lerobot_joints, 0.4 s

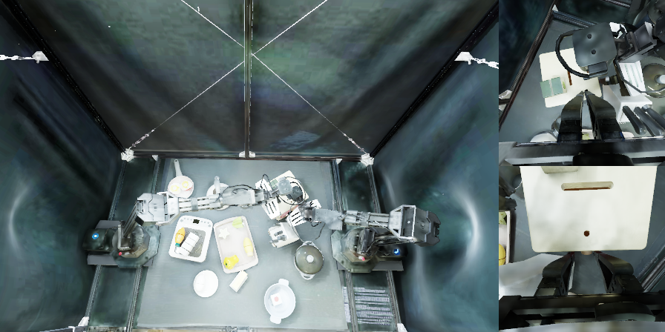R joints -18 -15 52 -23 36 57, 130 -211 66, 32 22 -92, 53 -85 -2, 37. L joints 12 30 -22 10 46 -16, 155 -130 158, 24 -55 -80, -92 -39 -1, 0. Camera -219 -10 1237, 44 0 -90, 2 -100 1
{"right_j1.pos": -18.4, "right_j2.pos": -15.0, "right_j3.pos": 52.1, "right_j4.pos": -22.9, "right_j5.pos": 35.6, "right_j6.pos": 57.5, "right_grip.pos": 60, "left_j1.pos": 11.7, "left_j2.pos": 29.8, "left_j3.pos": -22.0, "left_j4.pos": 10.2, "left_j5.pos": 46.1, "left_j6.pos": -16.2, "left_grip.pos": 0}

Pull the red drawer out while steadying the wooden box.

{"right_j1.pos": -19.4, "right_j2.pos": -12.7, "right_j3.pos": 52.8, "right_j4.pos": -24.0, "right_j5.pos": 33.5, "right_j6.pos": 58.4, "right_grip.pos": 60, "left_j1.pos": 11.7, "left_j2.pos": 29.8, "left_j3.pos": -22.0, "left_j4.pos": 10.2, "left_j5.pos": 46.1, "left_j6.pos": -16.2, "left_grip.pos": 0}
